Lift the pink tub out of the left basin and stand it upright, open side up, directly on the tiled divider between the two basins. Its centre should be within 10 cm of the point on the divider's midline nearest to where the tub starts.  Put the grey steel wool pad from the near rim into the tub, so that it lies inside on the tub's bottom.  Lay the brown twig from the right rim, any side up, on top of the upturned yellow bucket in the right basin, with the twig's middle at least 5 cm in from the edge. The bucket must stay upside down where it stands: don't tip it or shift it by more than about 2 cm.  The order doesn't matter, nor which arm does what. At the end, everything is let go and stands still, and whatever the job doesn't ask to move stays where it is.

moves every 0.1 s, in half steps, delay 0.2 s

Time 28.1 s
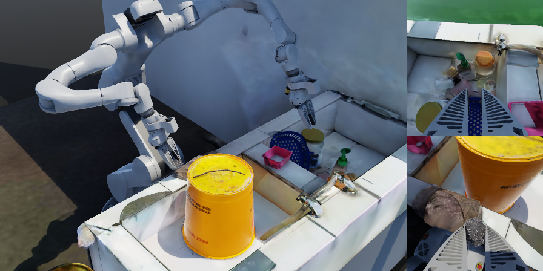C535 R472789619541590489462506408039e359711609 L618769661538589475436506423027e550647741

R637452521479490500490e704338392
R629458503476494503490e712328408
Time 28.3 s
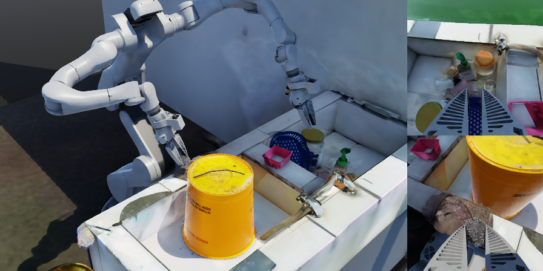C535 R481787624544589492464510407039e366710604 L618769661538589475436506423027e550647741

R621468485473498506490e708332426
R615472471472502504490e696350452
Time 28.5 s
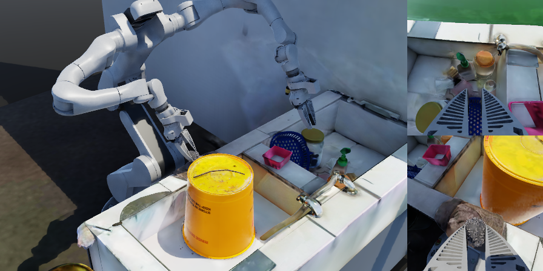C535 R490785630546589495466512407039e377705598 L618769661538589475436506423027e550647741

R616470464476504500490e669384479
R611466484486502495490
